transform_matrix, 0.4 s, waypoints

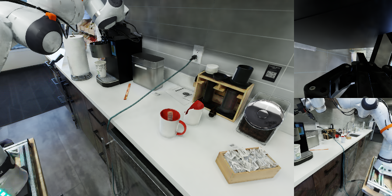R 776 442 369, 40 76 -51, -89 46 -1, 0. Camera 226 -571 527, 53 65 -54, 78 -63 1
matrix: -0.230 -0.888 0.397 0.776 -0.459 0.459 0.761 0.442 -0.858 -0.007 -0.514 0.369; gripper: 0.000

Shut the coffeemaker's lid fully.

matrix: -0.235 -0.881 0.410 0.735 -0.443 0.472 0.762 0.445 -0.865 -0.002 -0.501 0.390
